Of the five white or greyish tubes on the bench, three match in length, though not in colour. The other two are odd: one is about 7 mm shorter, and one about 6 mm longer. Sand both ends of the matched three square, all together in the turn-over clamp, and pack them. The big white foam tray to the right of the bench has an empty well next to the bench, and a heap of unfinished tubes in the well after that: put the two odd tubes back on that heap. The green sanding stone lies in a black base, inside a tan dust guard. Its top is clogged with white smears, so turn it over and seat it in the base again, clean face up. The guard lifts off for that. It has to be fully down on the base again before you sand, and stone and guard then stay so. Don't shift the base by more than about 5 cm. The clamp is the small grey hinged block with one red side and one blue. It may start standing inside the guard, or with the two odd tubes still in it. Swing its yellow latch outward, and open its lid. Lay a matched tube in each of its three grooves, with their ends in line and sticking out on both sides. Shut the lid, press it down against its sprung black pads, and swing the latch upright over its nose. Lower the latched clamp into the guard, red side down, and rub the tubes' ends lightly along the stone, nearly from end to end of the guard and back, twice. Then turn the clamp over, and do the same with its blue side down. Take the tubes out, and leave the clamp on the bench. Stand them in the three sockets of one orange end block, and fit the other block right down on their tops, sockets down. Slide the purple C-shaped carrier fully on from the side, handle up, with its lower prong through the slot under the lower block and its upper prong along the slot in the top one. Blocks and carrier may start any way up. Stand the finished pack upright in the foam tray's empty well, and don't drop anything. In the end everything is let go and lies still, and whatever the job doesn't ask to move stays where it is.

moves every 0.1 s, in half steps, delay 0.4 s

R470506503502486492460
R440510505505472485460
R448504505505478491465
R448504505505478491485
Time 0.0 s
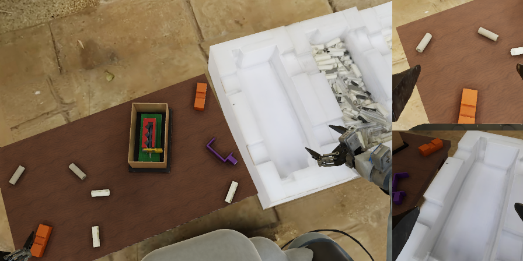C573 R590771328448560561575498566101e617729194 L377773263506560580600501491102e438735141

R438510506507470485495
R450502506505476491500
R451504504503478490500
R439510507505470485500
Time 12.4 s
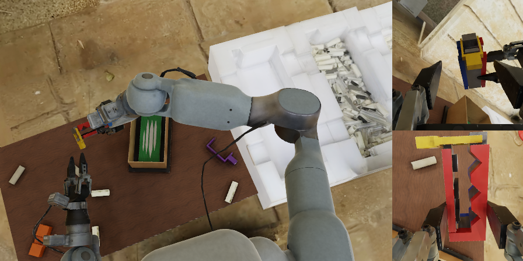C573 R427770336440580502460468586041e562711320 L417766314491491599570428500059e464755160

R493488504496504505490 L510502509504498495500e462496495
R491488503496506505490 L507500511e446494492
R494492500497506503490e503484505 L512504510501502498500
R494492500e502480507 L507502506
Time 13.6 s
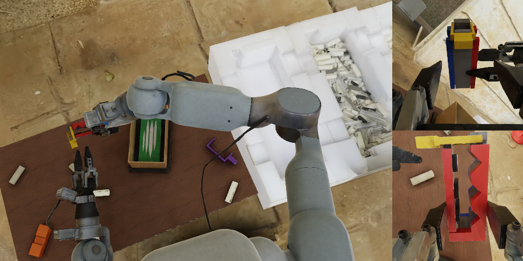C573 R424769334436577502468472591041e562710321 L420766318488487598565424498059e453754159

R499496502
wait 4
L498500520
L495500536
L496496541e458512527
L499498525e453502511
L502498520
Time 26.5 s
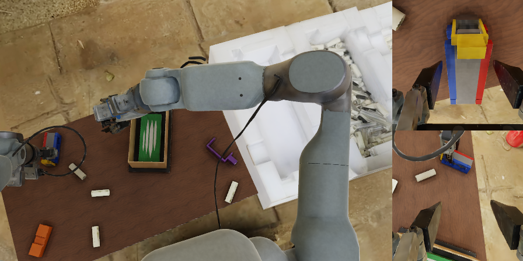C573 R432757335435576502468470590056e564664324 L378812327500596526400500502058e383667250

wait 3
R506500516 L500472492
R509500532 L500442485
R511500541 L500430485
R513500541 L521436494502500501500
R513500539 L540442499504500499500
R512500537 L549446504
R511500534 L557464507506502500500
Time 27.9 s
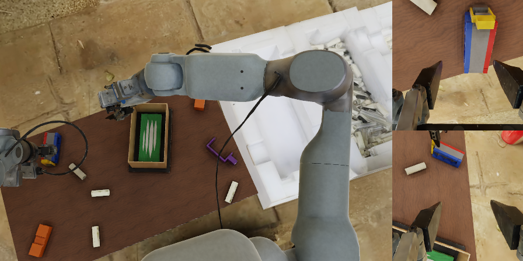C573 R435757345435576502468470590056e565664324 L384794325500596529400499501058e381656241

R507498525 L576498510506502500500
R508500523 L577502507506502500500
R507502519 L579504507507502498500
R507502517 L577504507505502497500
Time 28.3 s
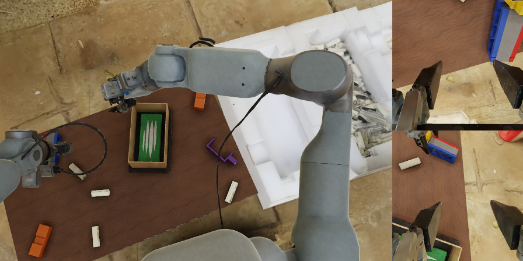C573 R437757350435576502468470590056e566666324 L398791327500594534400500501058e382654241

R507502517 L575502506504502499500
R506502514 L577502508506502500500
R505504512 L575504506506502500500
R503504509 L575504506506502500500
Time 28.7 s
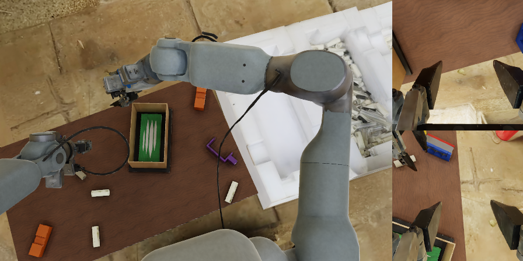C573 R438757355435576502468470590056e566666324 L414791330500592540400500501058e384655246

R504504507 L577502508507502498500
R505502506 L571504507505502497500
R503502503 L546504501
L537506503502502501500
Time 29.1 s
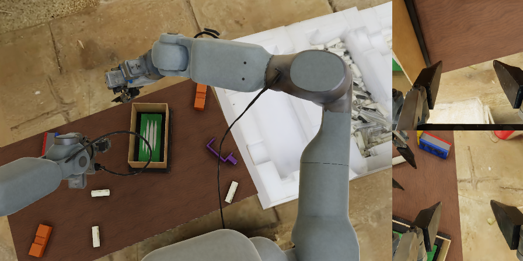C573 R438757358435576502468470590056e565667324 L428791332500590545400499501058e387657253

L534508504504500501500
R502504499 L537510503
R502504501 L529508500502500499500
L522506502
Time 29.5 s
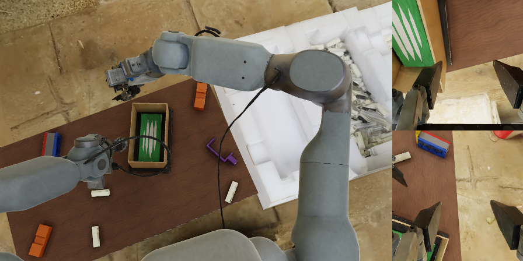C573 R439757359435576502468470590056e565667324 L438791334500588547400499502058e391659258

L519506499
L516504501
L514504502
L514504502502502501500
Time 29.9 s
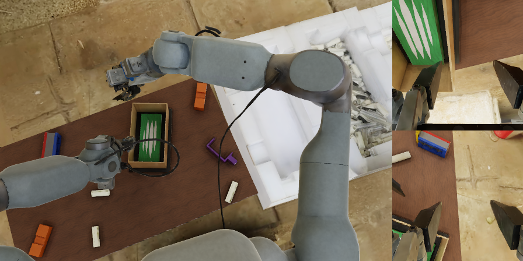C573 R439757359435576502468470590056e565667324 L444793334500587549400500501058e393660262

L512504502
L512504502
L508504500
L504502499
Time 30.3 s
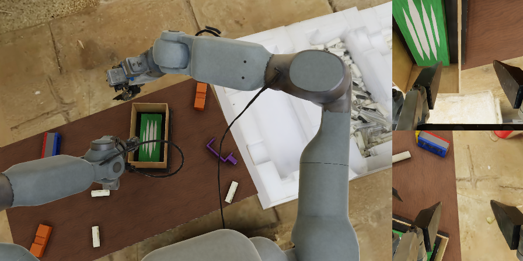C573 R439757359435576502468470590056e565667324 L446793335500587549400500502058e394661264

hold
hold
L501516511501500498470
L501530517501500498469
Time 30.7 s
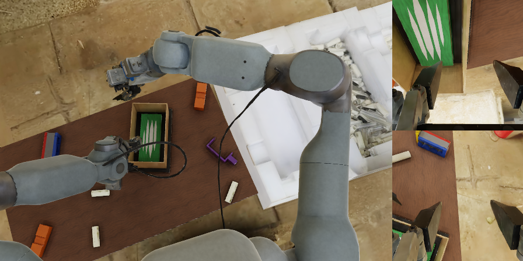C573 R439757359435576502468470590056e565667324 L448793335501587550400499503058e395662265

L501532517500500500478
L501518511500500500494
L501514511
L503514511
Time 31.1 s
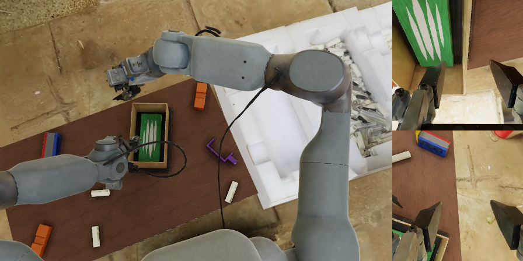C573 R439757359435576502468470590056e565667324 L448796336501587550400500502034e395663266

L503516509
L503512509
L502512509
L502510509
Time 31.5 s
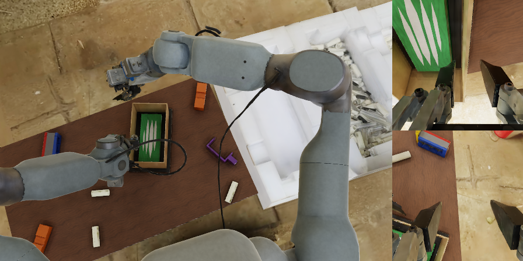C573 R439757359435576502468470590056e565667324 L448800338501587550400500502028e397666268

L502510507
L502510507
L503508505
L503504503
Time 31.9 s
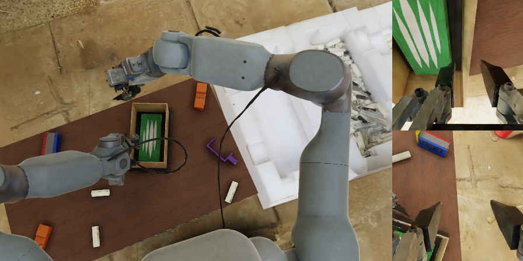C573 R439757359435576502468470590056e565667324 L448802340501587550400500502028e397668269

hold
hold
L502500501502500501473
L502500501500500500473
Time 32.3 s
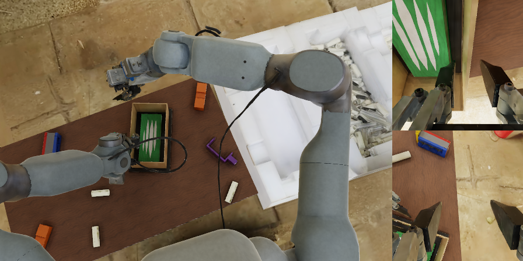C573 R439757359435576502468470590056e565667324 L448803340501587550400500502028e398669270

L501500498500500500483
hold
hold
hold
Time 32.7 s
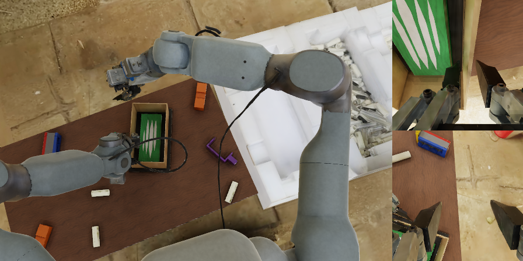C573 R439757359435576502468470590056e565667324 L448803341501586550400500502003e398669270

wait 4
L497458497
L495414496500502500498
L470428487500512500498
L449464483502522501498
L430492469498520501498
L434494470498520499498
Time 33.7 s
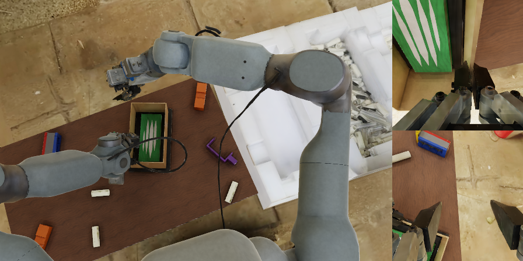C573 R439757359435576502468470590056e565667324 L447796339501587549400500502003e396666267

L432492475502520501498
L428498474502520501498
L428498474500520500498
L426496476500520500498
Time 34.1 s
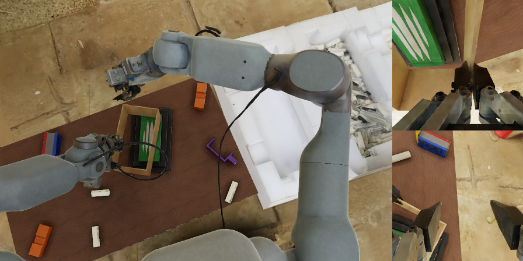C573 R439757359435576502468470590056e565667324 L438792335508587549401500517003e389658257

L426496476502520501498
L426498476501520502498
L426498476499520502498
L427496480500520500498e485500460
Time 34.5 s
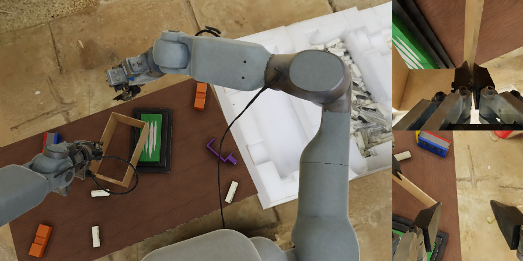C573 R439757359435576502468470590056e565667324 L424792328518586547407500536003e383655244

L425494480502518501498e486504462
L423496479502518501498
L425496478502520501498
L423496479501520502498
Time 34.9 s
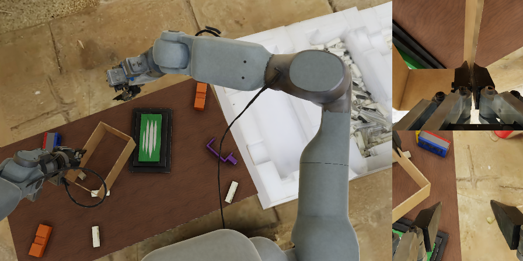C573 R439757359435576502468470590056e565667324 L411792322526587543414500551003e380654236

L423496477501520502498
L423496479502520501498
L421498476500520500498
L423502473499520502498
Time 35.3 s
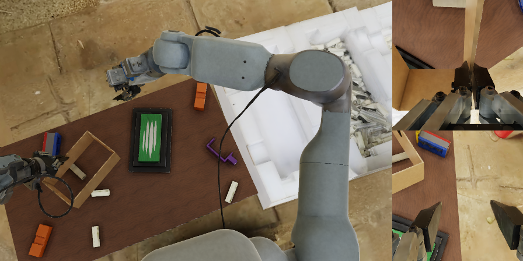C573 R439757359435576502468470590056e565667324 L398792316533586538423500564003e378655232

L424502475501520502498
L426512474501520502498
L428522476499518502498
L435522480499516502498
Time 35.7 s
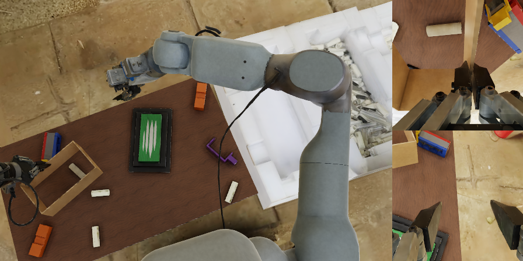C573 R439757359435576502468470590056e565667324 L385791311539586533435500576003e377658231

L455514491501510502498
L473520498
L487528500500504500498
L490530499
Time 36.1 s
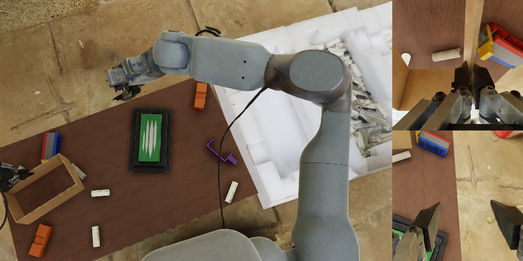C573 R439757359435576502468470590056e565667324 L373794305543586527446500584003e376663233

L489522501e494532498
L491516502502502501498e493528489
L494512505
L495510503
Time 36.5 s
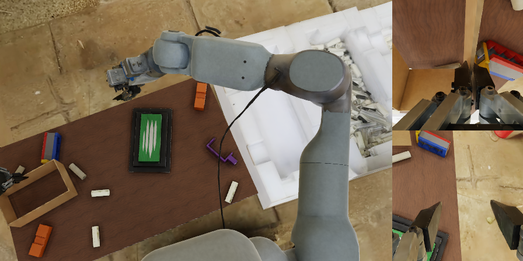C573 R439757359435576502468470590056e565667324 L368800303544586525450500586003e376669236

L495510503
L497510503500502500498
L496508505
L496506505e495520490
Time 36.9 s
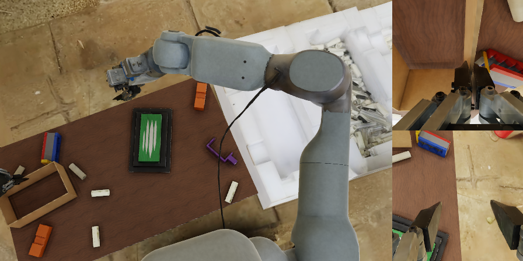C573 R439757359435576502468470590056e565667324 L367803303544586525451499587003e376674236

L497502503e494516486
L498500506
hold
hold
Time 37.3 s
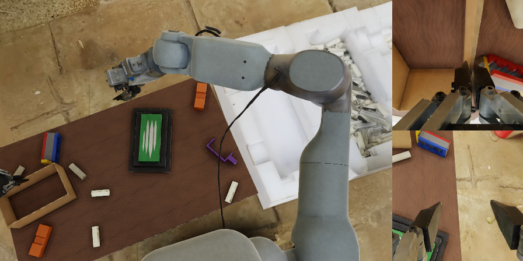C573 R439757359435576502468470590056e565667324 L366805302544587524452500588003e376676236

hold
hold
hold
hold
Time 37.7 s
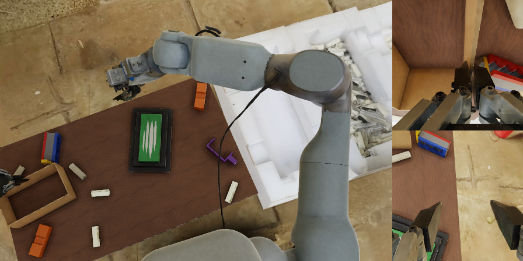C573 R439757359435576502468470590056e565667324 L366805303544586525452500588003e375677235

L498500501500500500525
L498500501500500500525
L499500504500500500520
L501498504500500500506
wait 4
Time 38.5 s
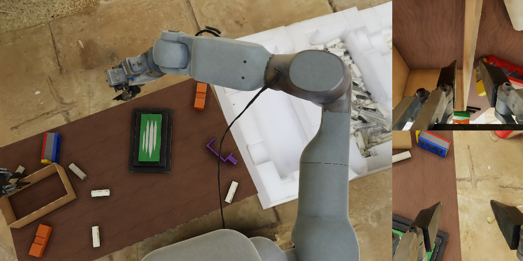C573 R439757359435576502468470590056e565667324 L366805303544586525452500588027e375677235

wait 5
L484464491500500500540
L468428482500498500540
L497434495504488499540
L545460509505482497530
L568476510504486495519
L569482514504486495509
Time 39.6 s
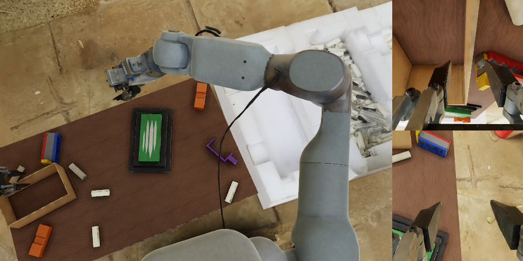C573 R439757359435576502468470590056e565667324 L365801302544586524452500588047e375675233

L571492515505484497500
L574496512504486495500
L576498512504484495500
L573500516505480497500
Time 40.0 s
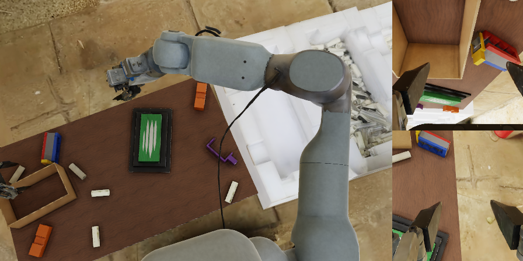C573 R439757359435576502468470590056e565667324 L370792304542585532442498581085e373667222

L574500512504484495500
L574500512504484495500
L573500516503482497500
L576498512504486495500
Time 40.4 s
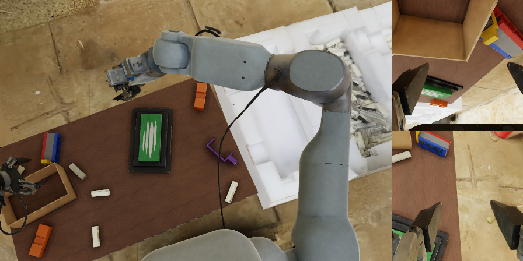C573 R439757359435576502468470590056e565667324 L385791308537583541430496572086e372665215

L575498516506486495500
L573502516505482497500
L574502510503484497500
L575502508502484494500
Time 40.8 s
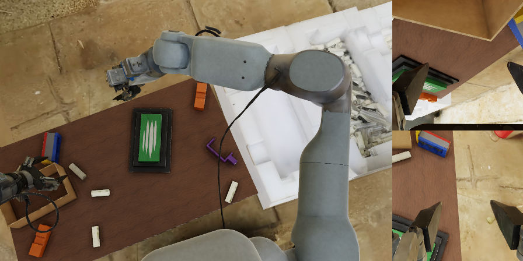C573 R439757359435576502468470590056e565667324 L398791312534581547422496563086e372666212

L576502512504482495500
L572504511503486497500
L574504510503486497500
L575502514503482497500
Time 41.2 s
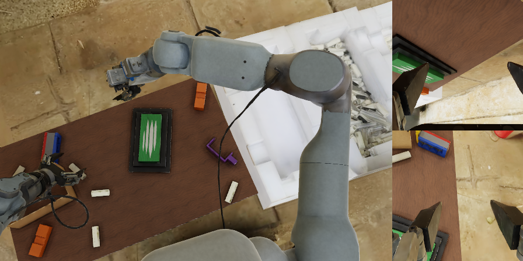C573 R439757359435576502468470590056e565667324 L409791315529579554415495552086e372667213

L575504508502484494500
L574502510504486495500
L573504514503482497500
L572504511503484497500
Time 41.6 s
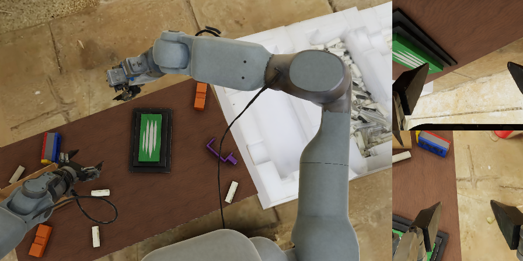C573 R439757359435576502468470590056e565667324 L422791319522577560408495540086e372668219

L574506510503486497500
L572512511503484497500
L570510511503486497500
L562526508501484496500
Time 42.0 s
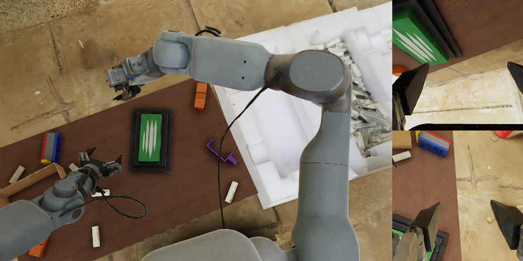C573 R439757359435576502468470590056e565667324 L437790323515574565404496526086e375672233

L558536509503486497500
L552540507503488497500
L528528504501492498500
L518526503500494500500e530514540
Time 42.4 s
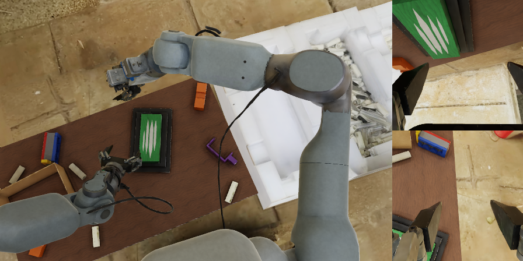C573 R439757359435576502468470590056e565667324 L448792326509572568401497515086e380678246

L513528506500494500500e532510545
L516530501500496500500
L506526500
L509522498500496500500
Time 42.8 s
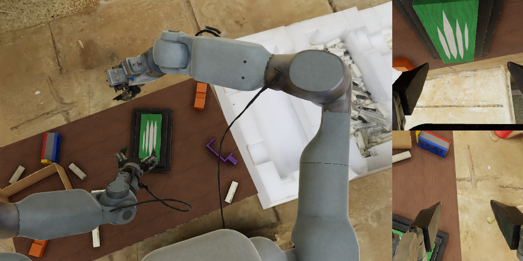C573 R439757359435576502468470590056e565667324 L457798329505571571400499507086e387687258

L506514502e525500528
L506514500e525494528
L502512501499498502500
L501512502
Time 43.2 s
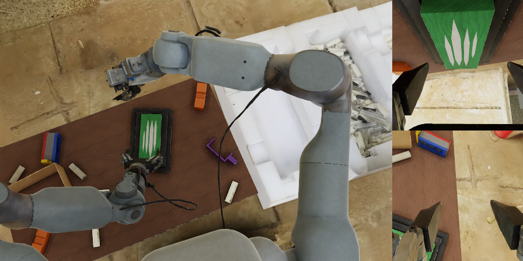C573 R439757359435576502468470590056e565667324 L460803329503571571400499505086e392689264

L504512501
L502510499500496500500
L501506498
L501504498
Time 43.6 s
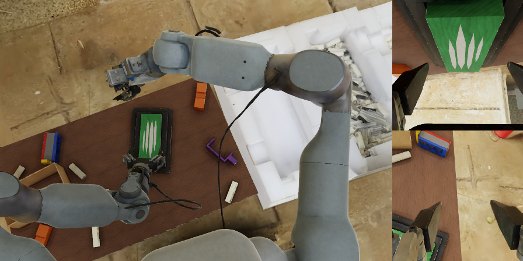C573 R439757359435576502468470590056e565667324 L462805330502571571400500504086e395689268

L498504499
L499504498
L499502498
hold
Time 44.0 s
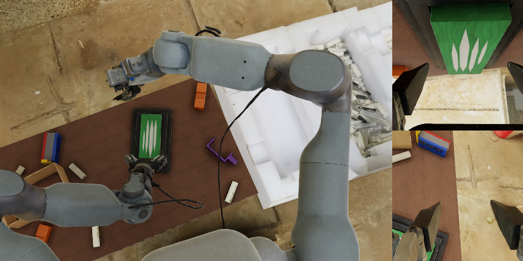C573 R439757359435576502468470590056e565667324 L463806330501570571400500502086e397691269

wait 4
L500514513
L502524521
L501526525
L499516516
L498512512e516496515
L500512513e520496518
L499512516
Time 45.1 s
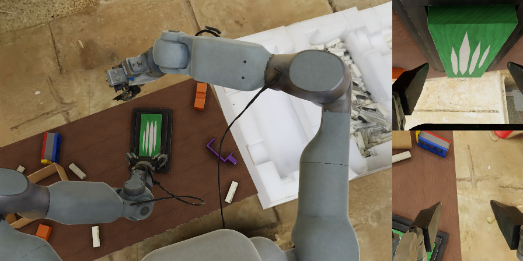C573 R439757359435576502468470590056e565667324 L463809332501571571400500502086e398692270

L496510513
L499510510
L500510506
L500510508
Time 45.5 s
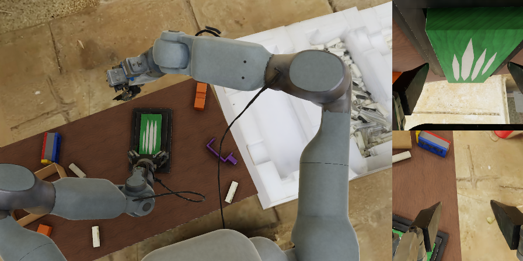C573 R439757359435576502468470590056e565667324 L463811335501571571400500502086e400693272

L502510509e515498513
L502506507e513494512
L499500504
L495498503
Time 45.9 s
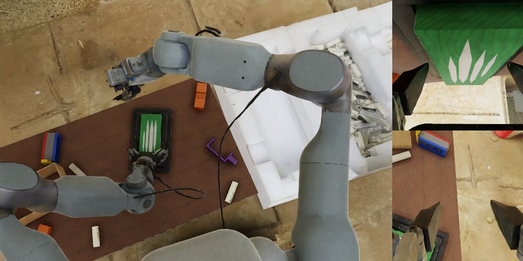C573 R439757359435576502468470590056e565667324 L463813337501571571400499502086e401694273

hold
L498500501500500500460
L498500501500500500460
L498500501500500500460
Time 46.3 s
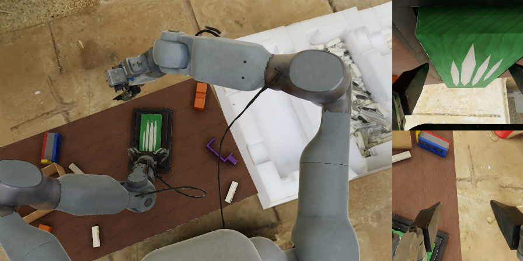C573 R439757359435576502468470590056e565667324 L463814337501571571400500502086e403693275

L500500500500500500460
L502500501502500501460
L502500501502500501460
hold
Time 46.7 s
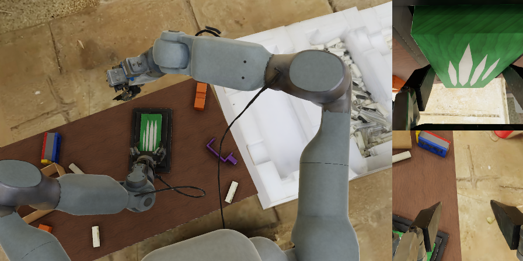C573 R439757359435576502468470590056e565667324 L463814338501571571400500501070e403693275

hold
hold
hold
R515508492507496504530 L502470499499500496490
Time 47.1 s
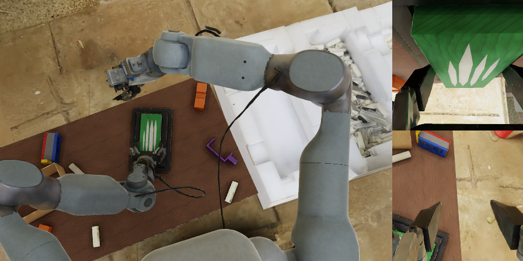C573 R439757359435576502468470590056e565667324 L463814338500570571400499501070e403693275

R530516484512492510530 L502440499498500491490
R534520479510492509521 L502438501500500492490
R537524474512490510506 L507460498500498479490
R541524468515488513500 L510480488500496466490
R550532467514488515500 L501484490499494462490
